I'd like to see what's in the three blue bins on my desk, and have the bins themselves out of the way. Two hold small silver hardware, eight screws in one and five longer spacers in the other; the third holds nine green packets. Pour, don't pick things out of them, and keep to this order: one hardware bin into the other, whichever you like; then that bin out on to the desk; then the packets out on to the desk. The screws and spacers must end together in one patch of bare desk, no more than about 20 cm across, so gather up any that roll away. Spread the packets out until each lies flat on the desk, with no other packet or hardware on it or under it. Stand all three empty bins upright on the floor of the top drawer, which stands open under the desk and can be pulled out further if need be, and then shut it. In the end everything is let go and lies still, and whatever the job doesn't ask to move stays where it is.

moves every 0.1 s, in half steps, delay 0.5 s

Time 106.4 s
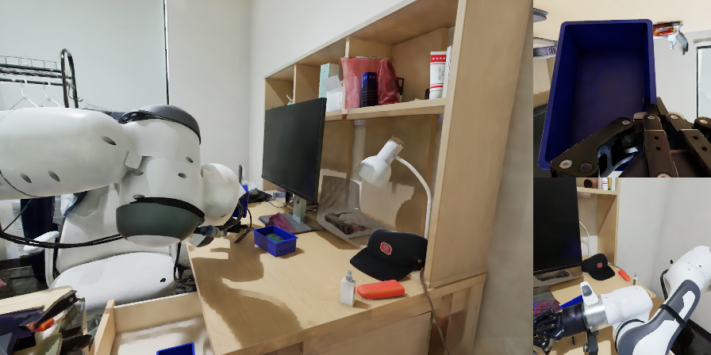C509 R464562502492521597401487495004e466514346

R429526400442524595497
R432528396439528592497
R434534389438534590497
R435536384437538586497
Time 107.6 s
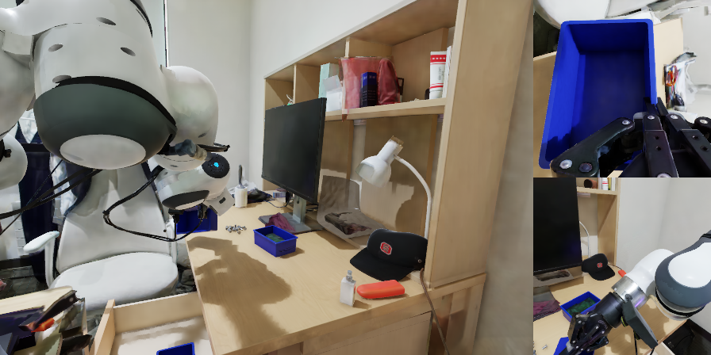C509 R447564472468552579494415553004e462484322

R450586368450562554497
R452594368452562554497
R455604371455560551497
R456610377459558548497
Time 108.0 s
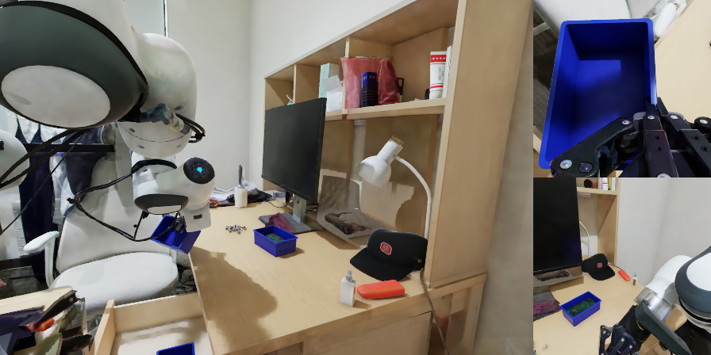C509 R438575453468562572542441569004e456474316

R460620391468550543497
R460628407475546539497
R464626441485532531497
R466622472493522522497
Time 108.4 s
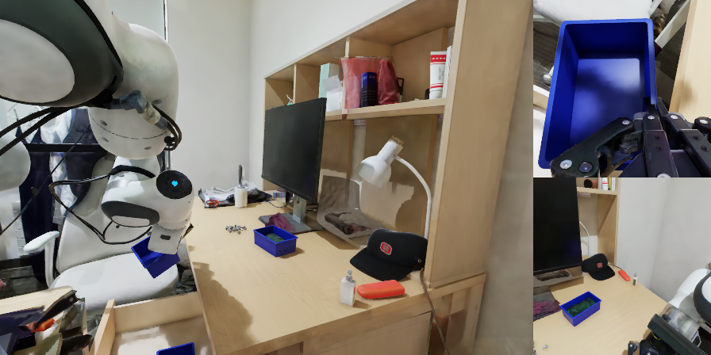C509 R432588435470569566574473562004e454471313

R475584500500512515497
R483550515502506510497
R490520519501504506497
R493506514
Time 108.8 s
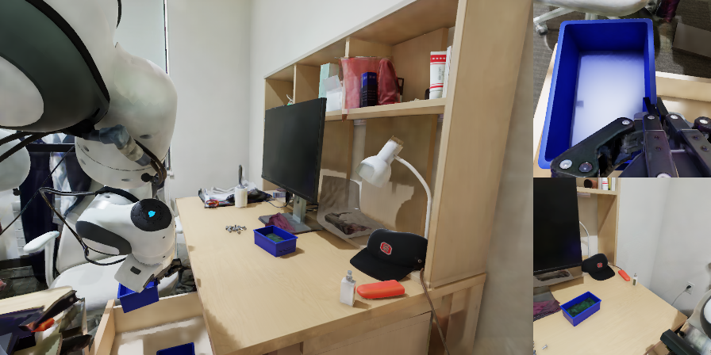C509 R428606416473575560590497544004e456478310

R494502508
R491502506
R491500506
R493500504
